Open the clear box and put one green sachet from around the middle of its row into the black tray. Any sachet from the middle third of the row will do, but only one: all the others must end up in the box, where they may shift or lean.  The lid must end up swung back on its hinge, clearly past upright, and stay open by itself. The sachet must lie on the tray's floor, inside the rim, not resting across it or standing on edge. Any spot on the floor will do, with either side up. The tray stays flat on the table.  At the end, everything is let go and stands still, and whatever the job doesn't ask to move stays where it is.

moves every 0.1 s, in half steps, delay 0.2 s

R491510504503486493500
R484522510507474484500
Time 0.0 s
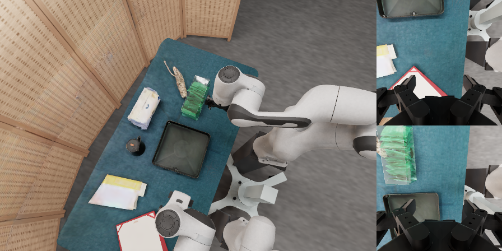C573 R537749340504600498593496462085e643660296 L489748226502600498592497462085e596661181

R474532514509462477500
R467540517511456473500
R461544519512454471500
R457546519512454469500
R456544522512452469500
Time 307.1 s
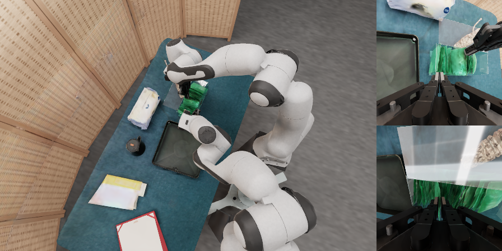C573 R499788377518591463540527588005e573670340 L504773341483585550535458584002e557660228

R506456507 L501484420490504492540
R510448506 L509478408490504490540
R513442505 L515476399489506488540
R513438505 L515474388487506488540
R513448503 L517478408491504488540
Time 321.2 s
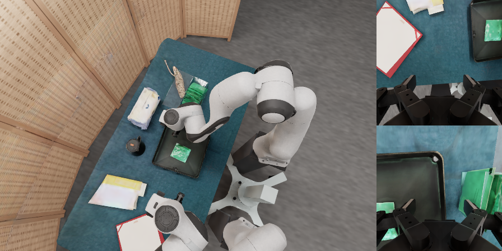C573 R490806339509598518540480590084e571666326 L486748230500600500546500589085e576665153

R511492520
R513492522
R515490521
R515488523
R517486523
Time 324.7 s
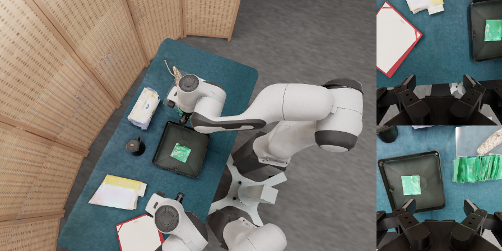C573 R501753335500600500546500589084e610653301 L486748230500600500546500589085e576665153

hold
hold
hold
hold
hold
hold
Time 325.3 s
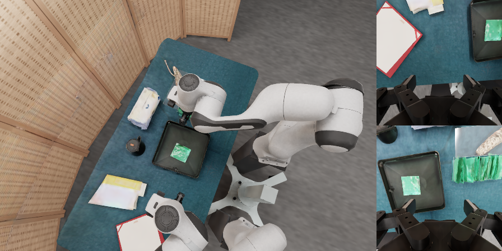C573 R501753336500600500546500589084e610653301 L486748230500600500546500589085e576665153

hold
hold
hold
hold
hold
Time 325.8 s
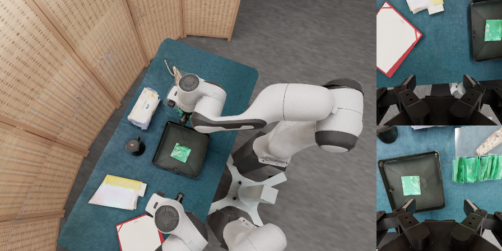C573 R501753335500600500546500589084e610653301 L486748230500600500546500589085e576665153

hold
hold
hold
hold
hold
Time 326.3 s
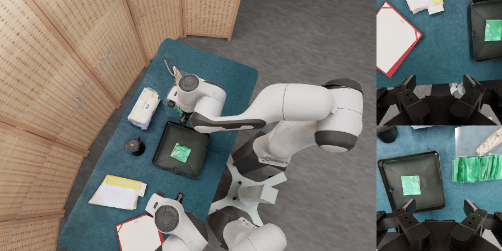C573 R501753335501600500546500589084e610653301 L486748230500600500546500589085e576665153

done
